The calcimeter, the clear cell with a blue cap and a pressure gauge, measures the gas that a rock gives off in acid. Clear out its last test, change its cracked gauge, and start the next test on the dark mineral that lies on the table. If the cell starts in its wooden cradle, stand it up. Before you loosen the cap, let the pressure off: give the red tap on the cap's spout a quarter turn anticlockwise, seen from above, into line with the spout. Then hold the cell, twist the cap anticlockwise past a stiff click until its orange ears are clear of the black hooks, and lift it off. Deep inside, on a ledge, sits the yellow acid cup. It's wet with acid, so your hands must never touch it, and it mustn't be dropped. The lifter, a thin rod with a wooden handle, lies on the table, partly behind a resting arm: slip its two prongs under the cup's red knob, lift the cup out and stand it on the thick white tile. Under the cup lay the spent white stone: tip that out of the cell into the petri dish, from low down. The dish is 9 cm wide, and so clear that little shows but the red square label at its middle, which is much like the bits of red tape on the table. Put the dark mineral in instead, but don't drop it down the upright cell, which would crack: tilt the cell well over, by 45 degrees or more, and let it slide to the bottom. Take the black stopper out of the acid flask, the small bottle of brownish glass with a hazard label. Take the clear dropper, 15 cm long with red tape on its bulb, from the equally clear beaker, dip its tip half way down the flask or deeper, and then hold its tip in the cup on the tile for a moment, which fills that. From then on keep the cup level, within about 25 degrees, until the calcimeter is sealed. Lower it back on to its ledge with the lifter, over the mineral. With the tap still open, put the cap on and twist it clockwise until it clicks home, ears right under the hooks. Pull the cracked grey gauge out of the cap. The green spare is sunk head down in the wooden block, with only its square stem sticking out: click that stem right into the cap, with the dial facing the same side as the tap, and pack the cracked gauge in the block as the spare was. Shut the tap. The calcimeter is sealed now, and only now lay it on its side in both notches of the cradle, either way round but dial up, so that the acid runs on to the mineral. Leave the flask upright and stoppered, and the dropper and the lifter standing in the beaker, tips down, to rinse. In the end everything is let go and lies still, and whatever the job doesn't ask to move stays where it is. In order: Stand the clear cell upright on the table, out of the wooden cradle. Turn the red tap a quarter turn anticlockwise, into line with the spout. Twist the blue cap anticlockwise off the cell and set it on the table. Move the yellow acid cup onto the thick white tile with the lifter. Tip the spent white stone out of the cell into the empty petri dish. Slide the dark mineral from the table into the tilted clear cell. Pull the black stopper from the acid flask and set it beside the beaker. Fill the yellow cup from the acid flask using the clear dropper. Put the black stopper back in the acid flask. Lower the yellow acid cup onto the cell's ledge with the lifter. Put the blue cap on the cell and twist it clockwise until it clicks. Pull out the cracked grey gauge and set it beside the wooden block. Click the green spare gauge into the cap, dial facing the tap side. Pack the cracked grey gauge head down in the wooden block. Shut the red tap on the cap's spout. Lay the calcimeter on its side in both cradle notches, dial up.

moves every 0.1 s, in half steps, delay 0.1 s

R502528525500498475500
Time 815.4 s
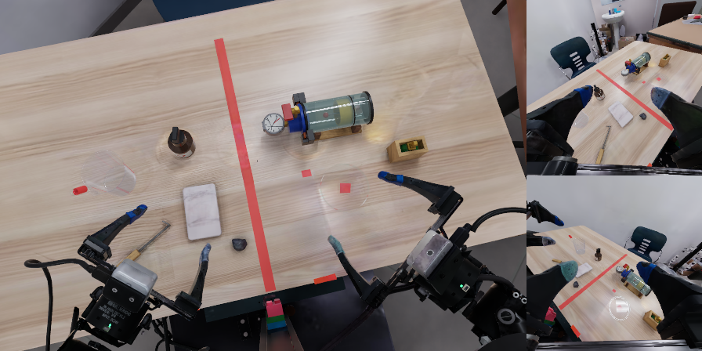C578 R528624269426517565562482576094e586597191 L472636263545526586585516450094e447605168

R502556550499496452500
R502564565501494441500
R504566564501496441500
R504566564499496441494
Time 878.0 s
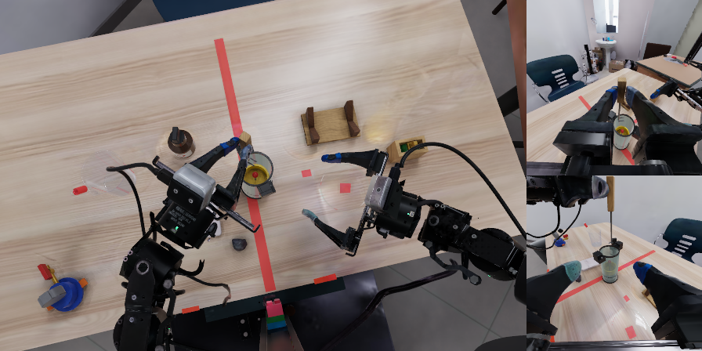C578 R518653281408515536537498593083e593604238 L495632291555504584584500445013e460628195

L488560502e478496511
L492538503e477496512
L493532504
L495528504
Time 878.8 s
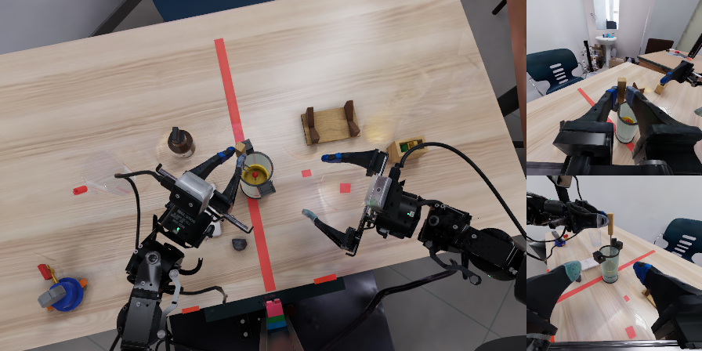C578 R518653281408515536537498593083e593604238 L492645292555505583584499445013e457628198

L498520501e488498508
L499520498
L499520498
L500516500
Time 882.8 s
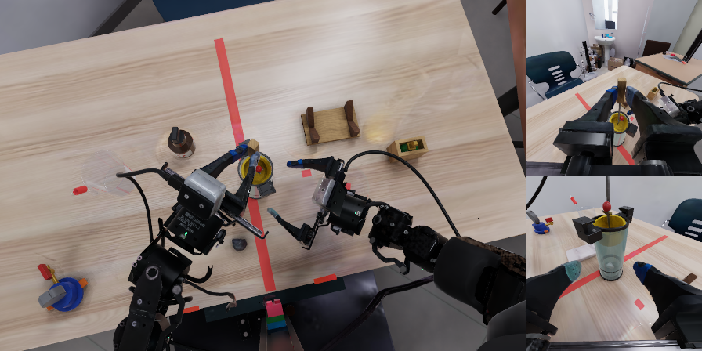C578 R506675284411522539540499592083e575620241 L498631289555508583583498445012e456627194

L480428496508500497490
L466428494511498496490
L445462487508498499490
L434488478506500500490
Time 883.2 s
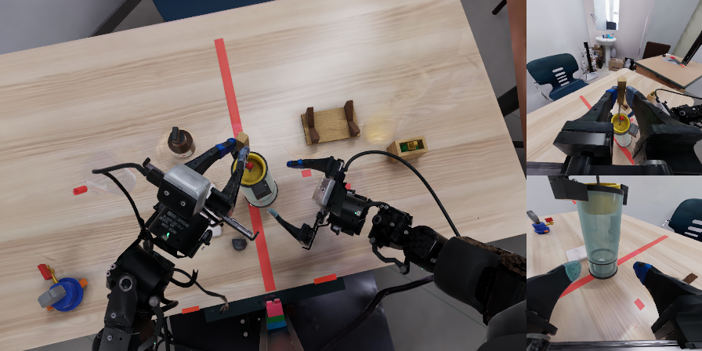C578 R506675284411522539540499592083e575620241 L492621287555507583583498445012e452625192

L444496485
L455514485
L455524479507502496490
L461524484e468472485
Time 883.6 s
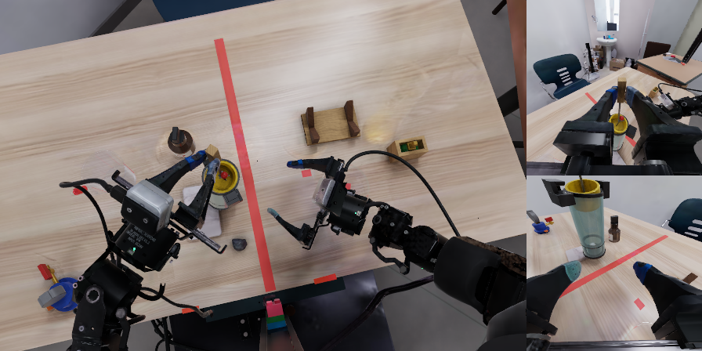C578 R506675284411522539540499592083e575620241 L484624284555507583583499445012e448621188

L466534486e470476491
L470544485
L476548485
L478554484
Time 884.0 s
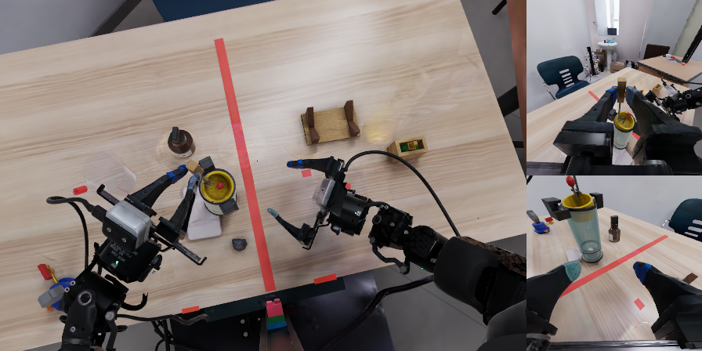C578 R506675284411522539540499592083e575620241 L478629281555500583583500445012e444617186

L475572483491500505490e482488502
L471586482486498509490e478486505
L479574486485498511490
L482576489482496515490
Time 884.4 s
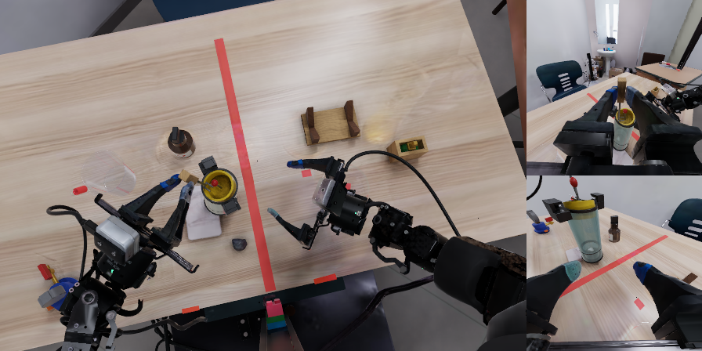C578 R506675284411522539540499592083e575620241 L475632278556492582583498444012e442616186

L479584488480496517490
L479590486478496518490e487492504
L482596485475498521490e485490505
L484602484472500524490
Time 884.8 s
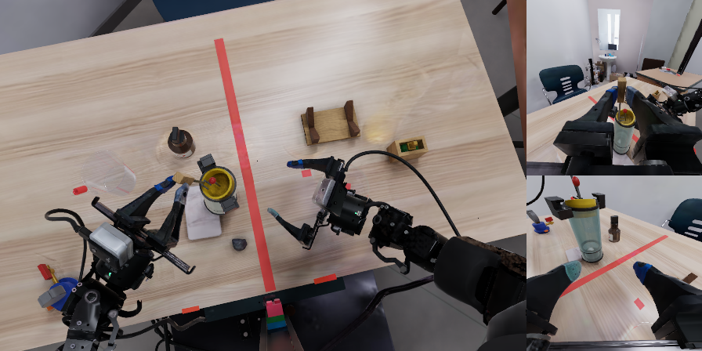C578 R506675284411522539540499592083e575620241 L474632278555486582583498444012e441616187

L482606485468498525490
L484610482466498526490
L487614479465498527490
L491618480465500527490
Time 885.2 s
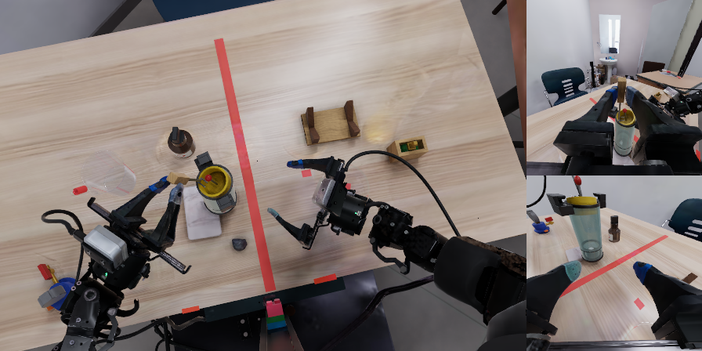C578 R506675284411522539540499592083e575620241 L471632278553482583584498446012e440616188

L495616478463500527490e490492501
L497616480461502528490e489490499
L499616477459504528490
L499610479461502528490
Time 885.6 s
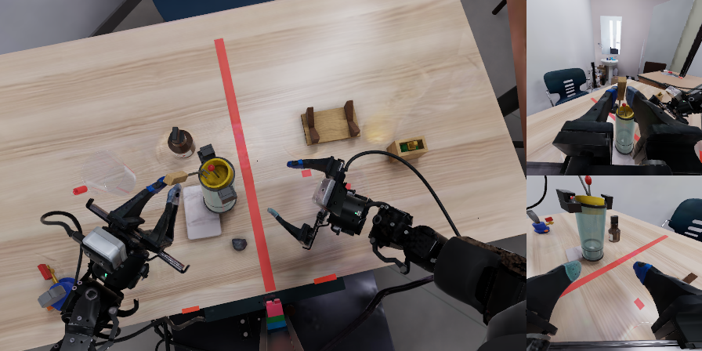C578 R506675284411522539540499592083e575620241 L472645276555500583583499445013e440616189

L492522494493498504490
L490510501
L492508501
L496504499
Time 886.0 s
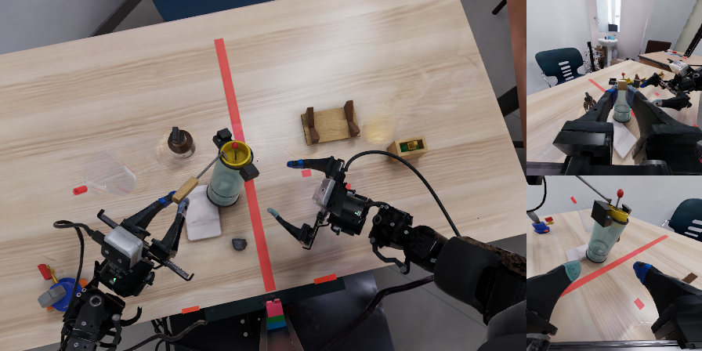C578 R506675284411522539540499592083e575620241 L471647275555502584584499445013e440615188

L497504499
L499504498
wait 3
R486498503491508509500
R472494505478514518500
R461492504473516521505
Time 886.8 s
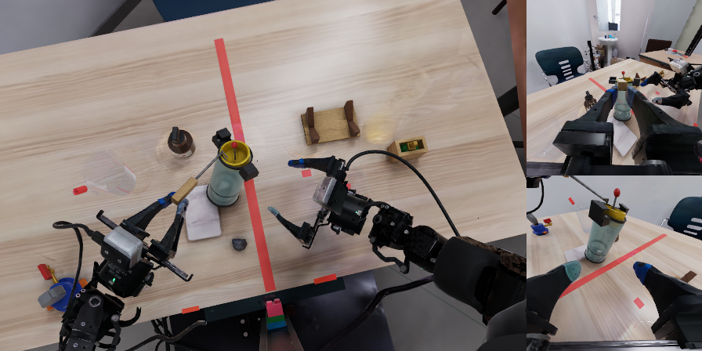C578 R505675285411521541543504590083e574620241 L471648275555503584584499445013e440615188

R460494501473514521505
R465494501475514521505
R471496501480512517500
R477498499484510514500
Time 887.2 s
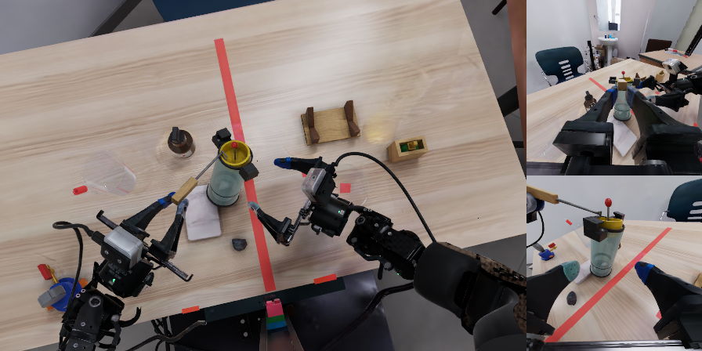C578 R498673286413515547549525583088e570623239 L471648275555503584584499445013e440615188

R485500499490506508500
R487500500492504507500
R488500502490506508500
R483498499487506511500
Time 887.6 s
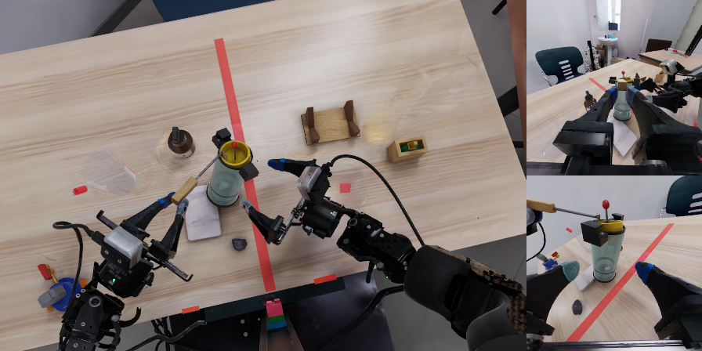C578 R495672287414514549551533579089e567624238 L471648275555503584584499445013e440615188

R483498499487506511500
R483500499488506508500
R489500499493504504500
R495500497
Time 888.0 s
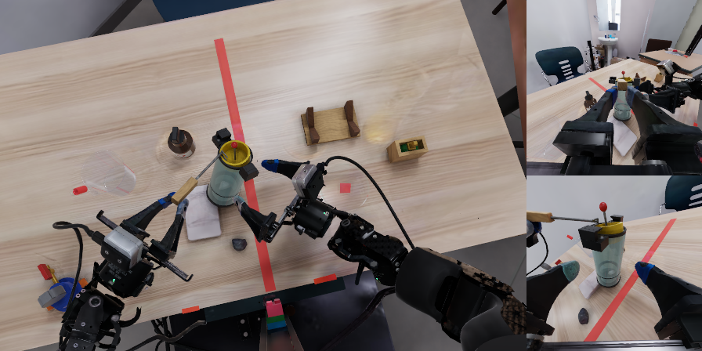C578 R492672287415512552552542575089e565625237 L471648275555503584584499445013e440615188

hold
hold
R485502507
R473504513
R475502513496500501500
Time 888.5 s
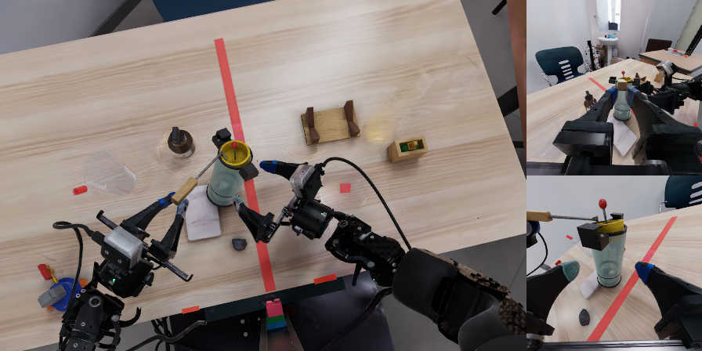C578 R491673287416513552552543574089e563626237 L471648275555503584584499445013e440615188

R481500513498500501493
R484504509498500501493
R482502510499500503495
R482500510
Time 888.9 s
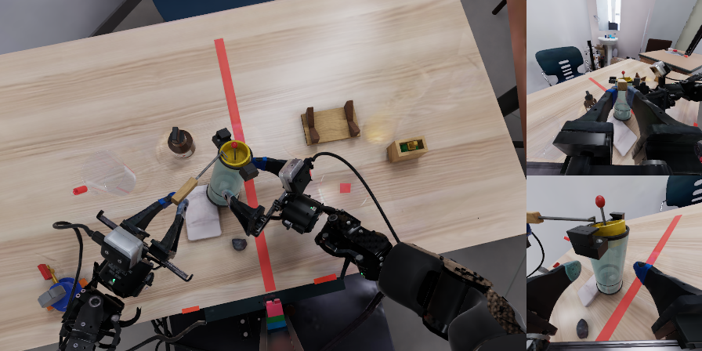C578 R487673289415513552552544573083e559626239 L471648275555503584584499445013e440615188

R490500508
R489498506500500500491
R487500506500500500491
R484498508501500502495
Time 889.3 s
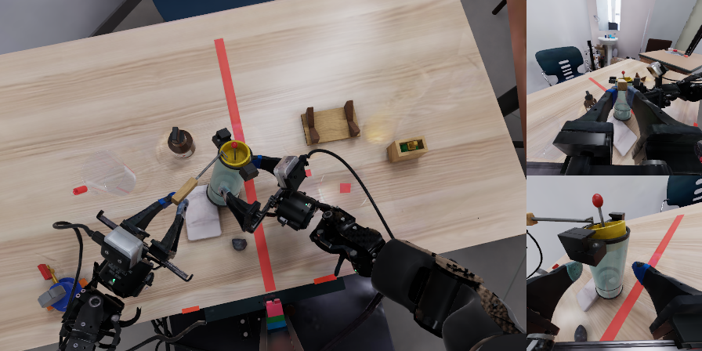C578 R485674291416513552552544573077e557626240 L471648275555503584584499445013e440615188

R489500506
R494500502
R498500501500500500460
R496496499500500500460
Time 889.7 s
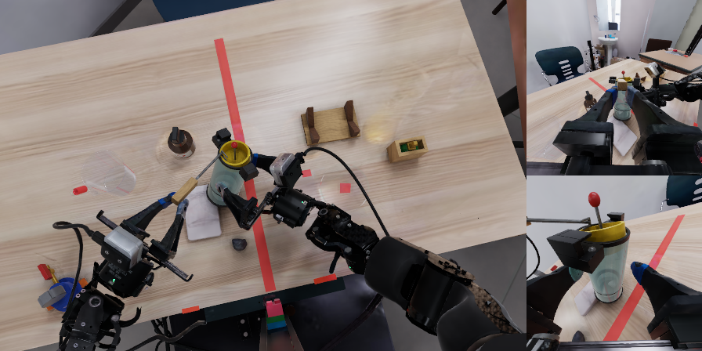C578 R484674292416513552552545573068e555627241 L471648275555503584584499445013e440615188

R496496501500500500460
R496496501500500500460
R498498501501500502460
R498498501501500502460
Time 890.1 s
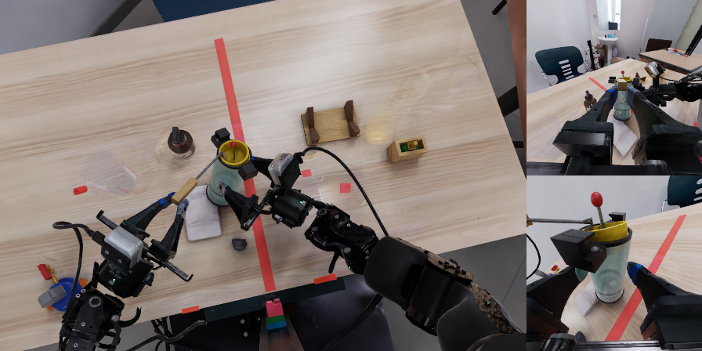C578 R484674291416513552552544573060e555627241 L471648275555504584584499445013e440615188

hold
hold
hold
hold
L501492502
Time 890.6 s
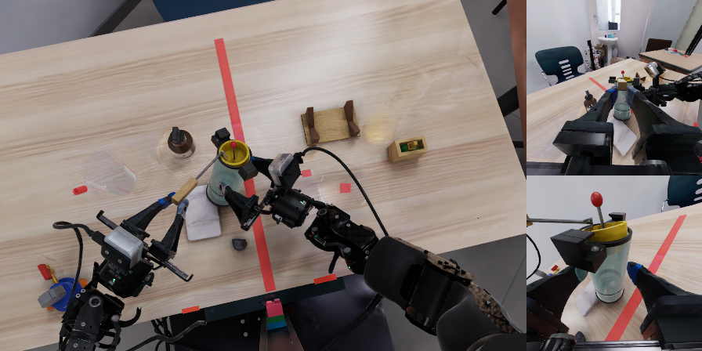C578 R484674291415513552552544573060e554627241 L471648275555504584584499445013e439615188

L501484502
L497474497497500503490
L494462494496500506490
R503492503501504497490 L502456506485500511490
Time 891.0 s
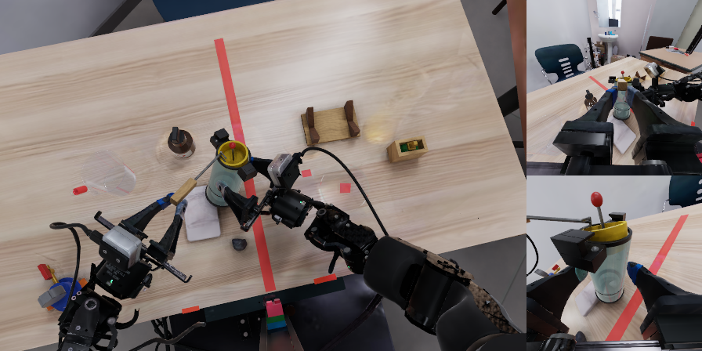C578 R483674291415513551551544574060e555627241 L470646274554507584584498446013e438613187

R505484503503504497490 L513458521474500517490
R508482504508510493490 L522454528473502520490
R509486508514518491490 L523456532473502521490
R509490509518520490490 L523454537475500521490
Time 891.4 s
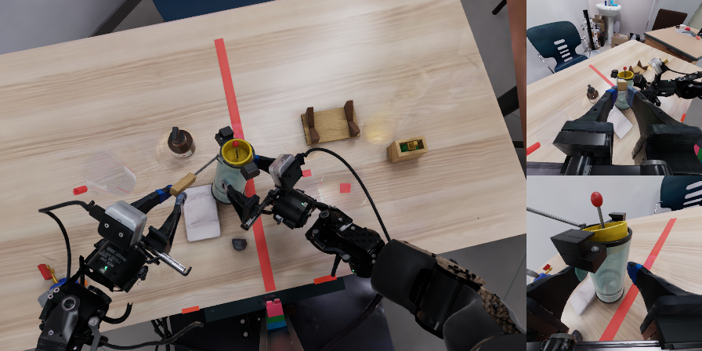C578 R486674293420517558559538571060e558627239 L472642277551533580585497447013e433608188

R508490506518520490490 L525454538475500521490
R509490509517520488490 L530462539473502520490
R509490509517520488490 L530464541475502519490
R509492509518520490490 L533466544474502517490
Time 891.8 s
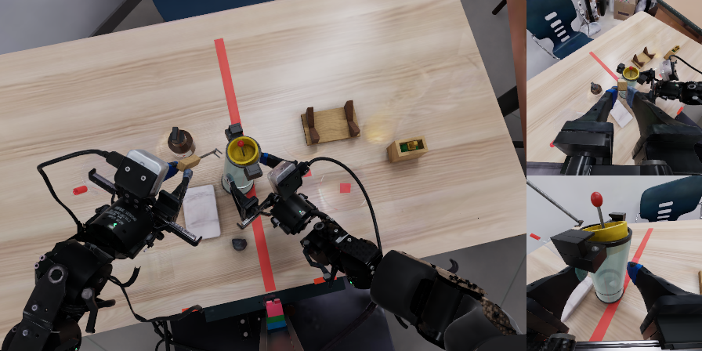C578 R490674296433518572574520564060e557628236 L475637285541561568586500449013e432610202

R509492508518520490490 L534468546474500517490
R509494509517520488490 L533474548472500518490
R511494509517520488490 L530480545474500517490
R504494507512512492490 L519484532485500511490
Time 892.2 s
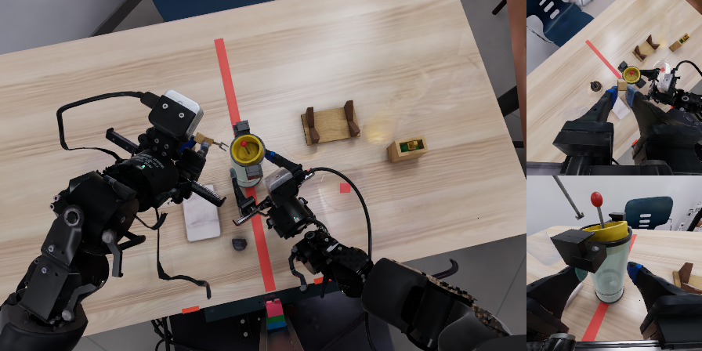C578 R492674298445516582583508555060e555628234 L480633292533577555586500449013e435613220

R501496502507506496490 L515490525487500511490e507472559
R501498502508504497490 L514496523484500509490e504464558
R501498502508504497490 L516492524486500509490
R497496503506504498490 L513494521488500508490
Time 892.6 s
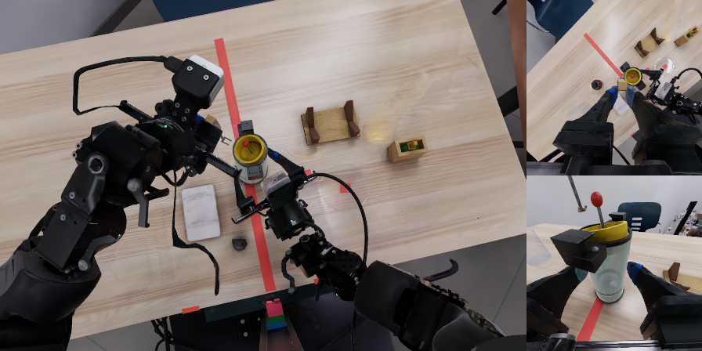C578 R494675298450515585586502550060e553629234 L483632297526585545586500449013e438609233

R497494505 L511496513493500504490
R499496503 L511498509497500503490e492470520
R499498503 L514504504e487466517
R496500501 L512502504499500504490
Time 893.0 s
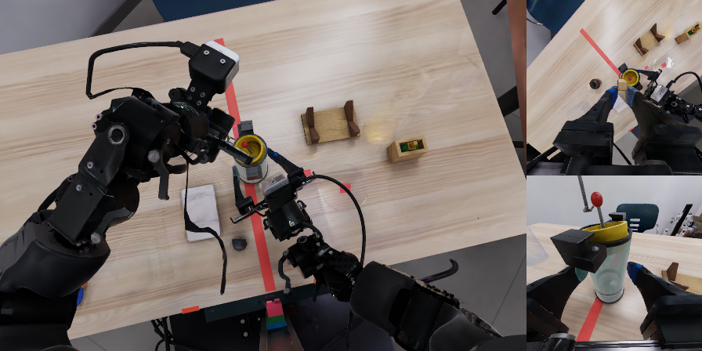C578 R494675298452514586587500549060e551629234 L486632299524588540586500449013e440606239

R498502501 L509504503
L509500503
L507498502e494482508
L503496503e492482507
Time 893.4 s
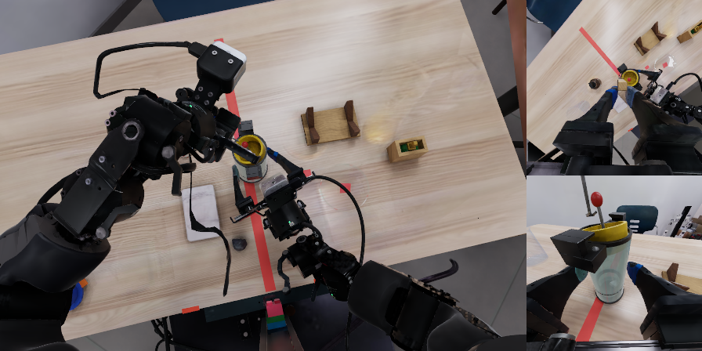C578 R494675299452513587587500549060e550629234 L487633299522589539586500449013e439603241

L499496503
L499496503
L501496504
L501496504
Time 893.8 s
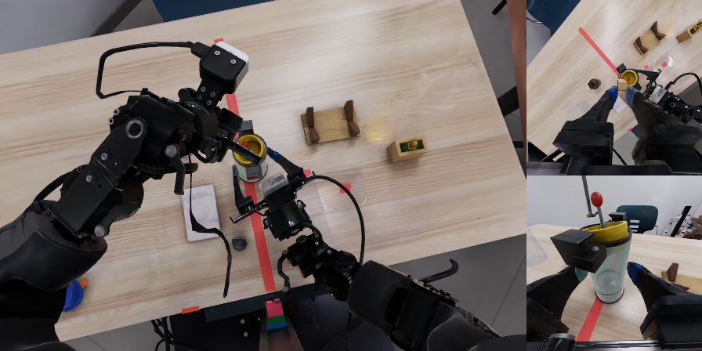C578 R494675299452513587587500549060e550629234 L487633299522589539586501449013e439602241

hold
hold
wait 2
L503500497
L508500493
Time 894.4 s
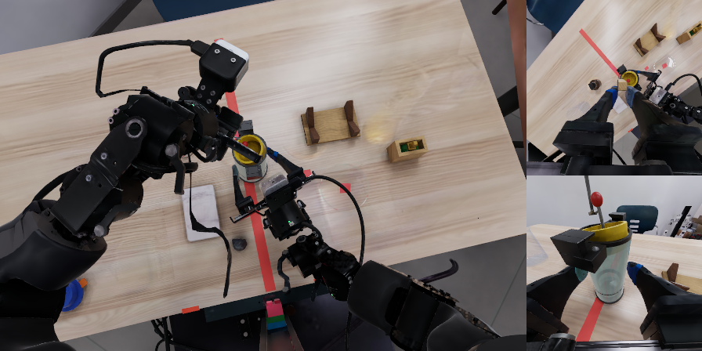C578 R494675299452513587587500549060e550629234 L487633299522589540586501449013e439601241

L510500492
L512500492e494480508
L512500492e492476509
L508496493
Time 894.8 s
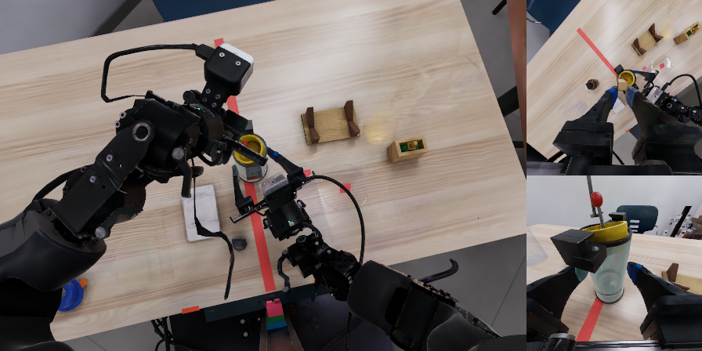C578 R494675299452513587587500549060e550629234 L489633298522589539586500450013e438600242

L510498492
L512498492
L511500494e500488506
L505500496e497486505
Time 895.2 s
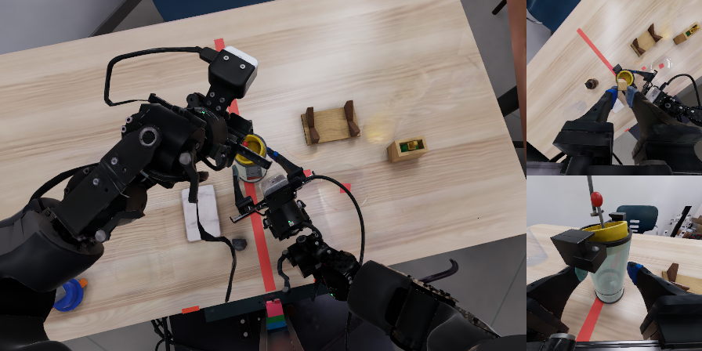C578 R494675299452513587587500549060e550629234 L490633297522589540587501450013e437598242

hold
hold
hold
hold
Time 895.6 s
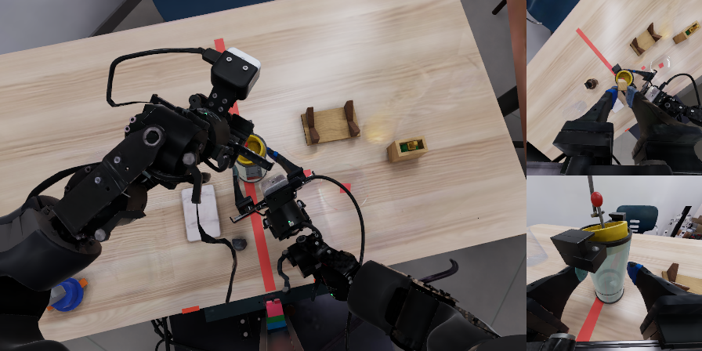C578 R493675299452513587587500549060e550629234 L491633297522589540586501450013e437597243

L506498498
L508496497
L509496497
L508500497
L509502495
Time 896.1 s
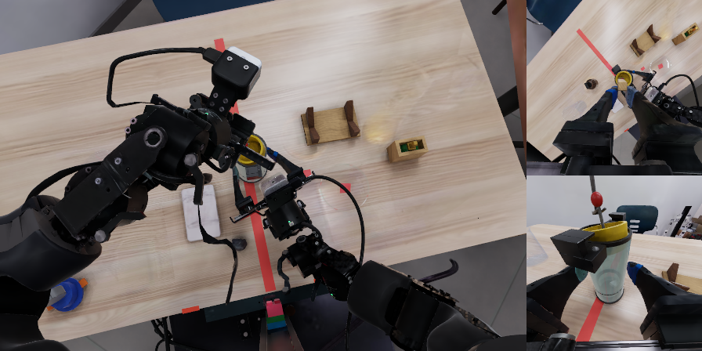C578 R493675299452513587587500549060e550629234 L491632297522589540587501450013e437596243

L511500494e503488508
L513500496e503488509
L513500496
L511500494
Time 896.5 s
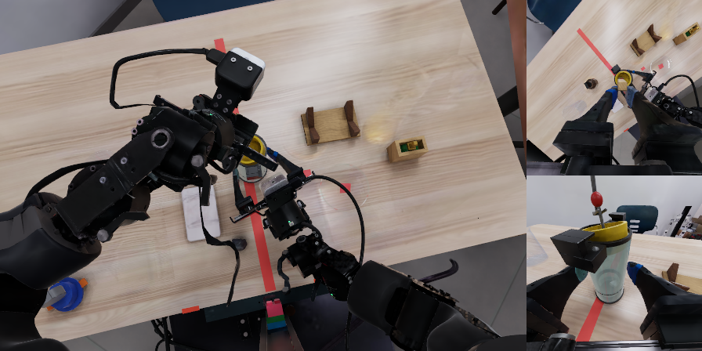C578 R493675299452513587587500549060e550629234 L492632297521589541587502451013e437595244

L511500494
L511500494
L511500494
L511500494
L511500494
L509500497
L509500497
L508500497
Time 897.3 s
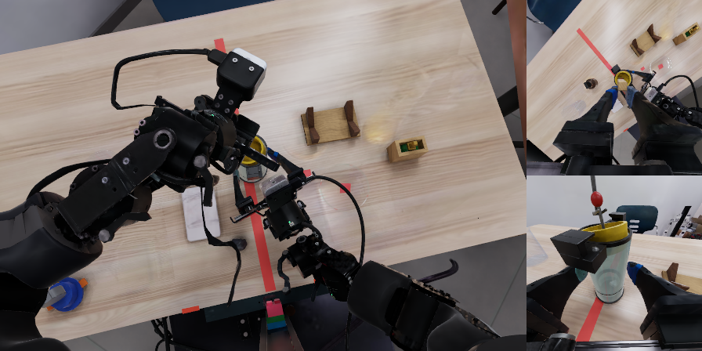C578 R494675299452513587587500549060e550629234 L492632296521589541587502451013e437595244

L506500498
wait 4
L502496499
L500492500
L499490498
L499490498
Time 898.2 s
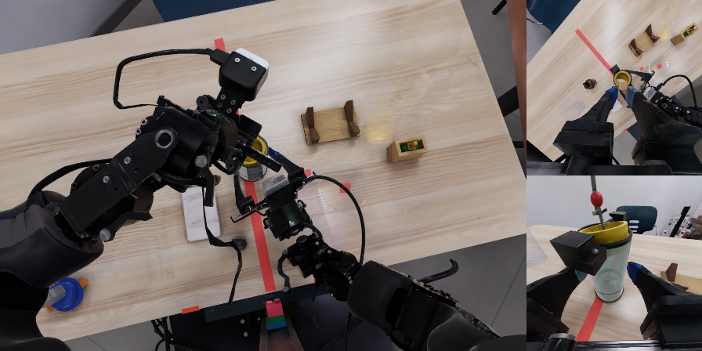C578 R494675299452512587588500548060e550629234 L493632296521589540587502450013e438595244

L499490498
L498488501
L498486501
L498484501
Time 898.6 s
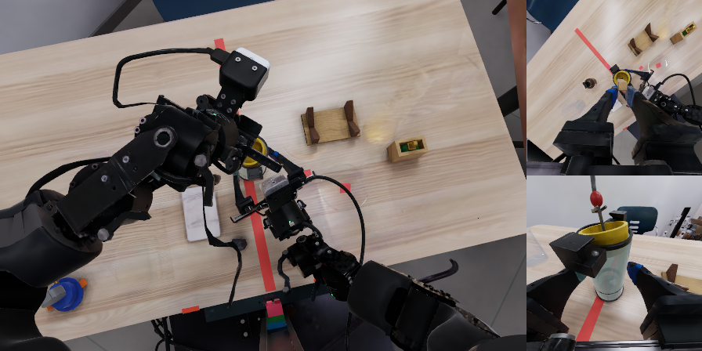C578 R494675299452512587587500549060e550629234 L493631296521590539587501450013e438594245

L497486503
L496486506
L496488508
L496488508
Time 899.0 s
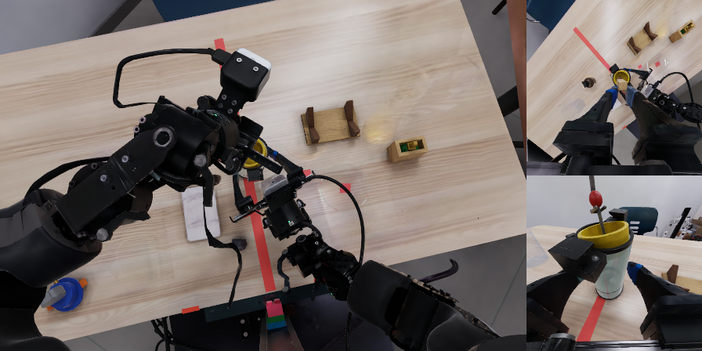C578 R493675299451511587587500549060e550629234 L493631295522590538586501449013e438594245

L496488508
L496488508
L496488508
L496490508
L496492508
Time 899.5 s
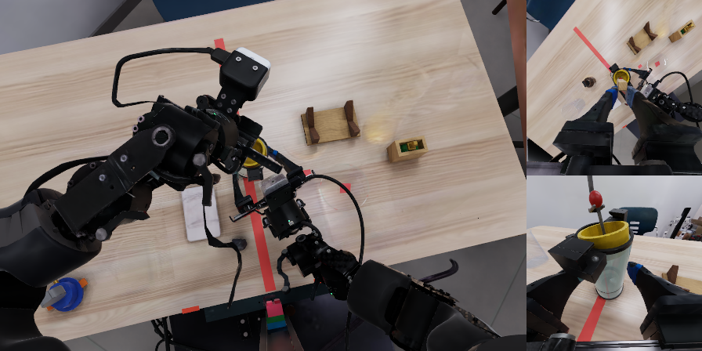C578 R493674299451511587587500549060e550629234 L493630295521590538586501450013e438594245

R502504499 L497494505
R502504499 L497494505
R502504499 L497496505
R501504497 L499496504
R501504497 L499496504
R501504497 L499496504
R501504497 L499498504
R501504497 L499498504
R501504497 L499498504
R501504497 L499498504
R501504497 L499498503
R501504497
R501504497
R501504497 L501494502
R501504497 L501490502
R501504497 L501486504
R503506497 L501484504
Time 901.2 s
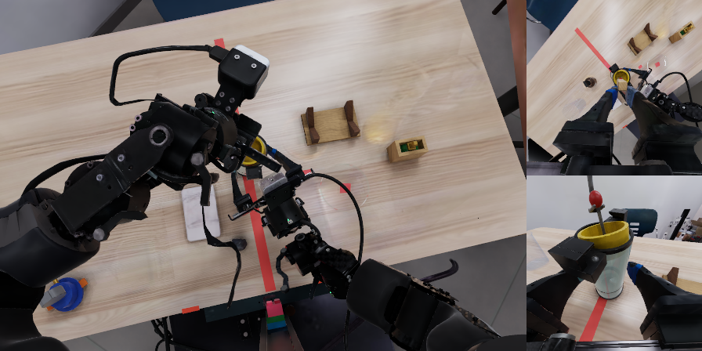C578 R492673300451510587587501549060e550629234 L493629295521590538586501450013e437593245

R503508497 L504482505
R503510497 L506482504
R505514496 L506484504
R507516496 L506488504
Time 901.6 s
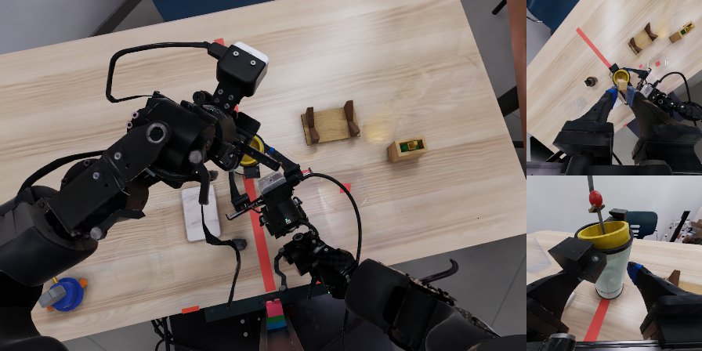C578 R492672300451508587587501549060e550629234 L492628295520590538587502450013e437593245

R509518495496502495490 L506488506
R509518495496502495490 L506488506
R509518495496500495490 L506490506
R509520497494500496490 L508490506
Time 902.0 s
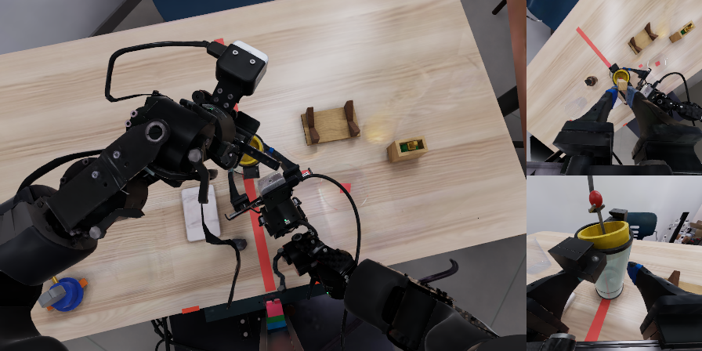C578 R491671300451507587587501549060e549629234 L492628295520590538587501450013e437592245

R509520495494500496490 L506490504
R508522493494500494490 L506492504
R508524493492500494490 L505494503
R508524493492500494490 L505496503
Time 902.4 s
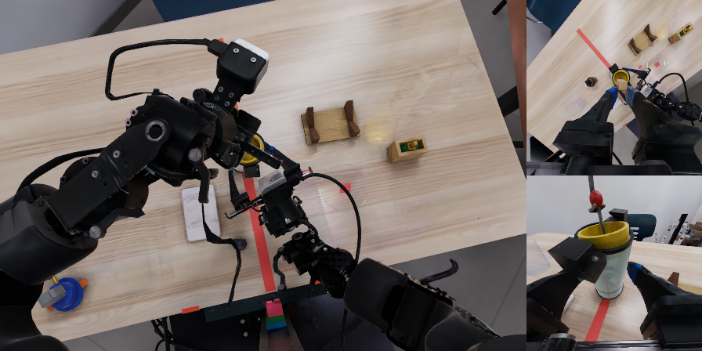C578 R492673300452510587587501548060e549629234 L494625296523589540586501450013e438592246

R505498496 L489520487490500508490
R501496502 L480548473480498509490
R501496502 L486532484487498506490
R501496502 L489518491493498504490
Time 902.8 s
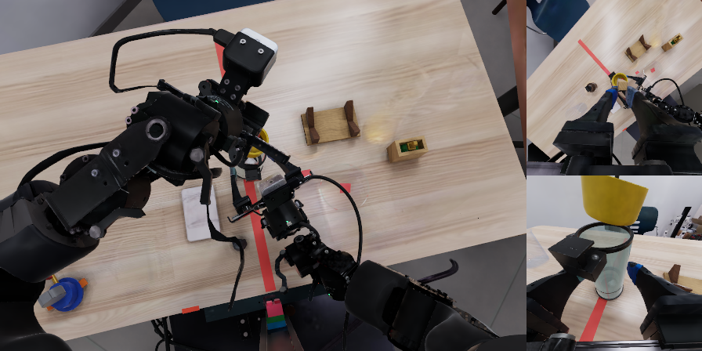C578 R492675299452512587587501549060e549629234 L495623297524588542586501448013e438592246

R501496502 L492510496
R501496502 L495506497
R501496502 L497504499
R499496503
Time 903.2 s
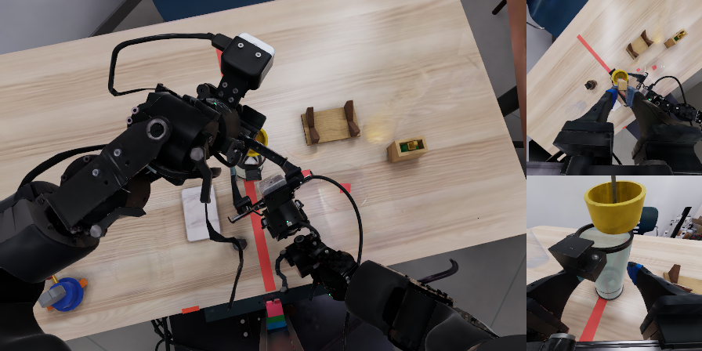C578 R493675299451512587587501549060e549629234 L494625296523589540586501449013e438592246

R499496503
R499496503
hold
L500498500
L500496500
L499494503
L499492504
L500490506
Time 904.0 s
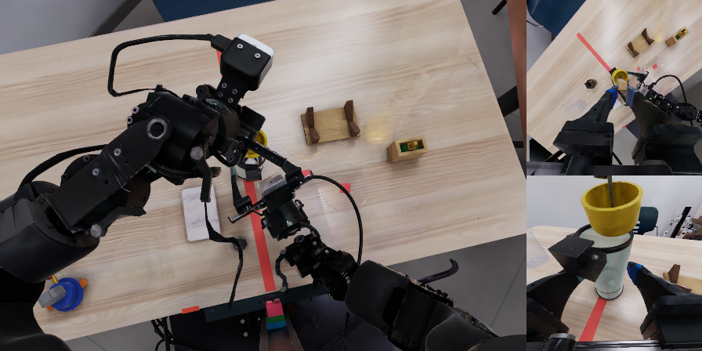C578 R493675299452512587587501549060e549629234 L494625296522589539586501449013e438592246

L502490506
L502490506
L502490506
L502488506
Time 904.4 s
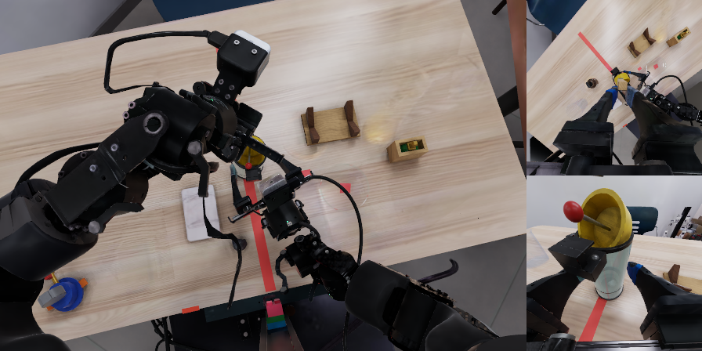C578 R493675299452512587587500549060e549629234 L493625297521590539587501450012e438591246

L504488505
L504486507
L504486505e499486504
L506484504e499484504
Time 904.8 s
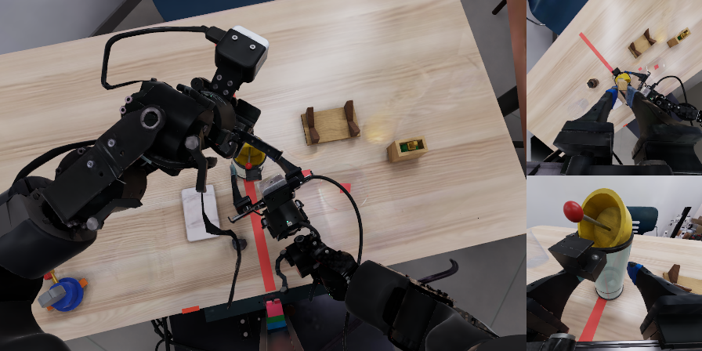C578 R493675299452512587587500549060e549629234 L493624297521590539587501450012e438590247

L502486506
L501488504
L503486503
L503486503
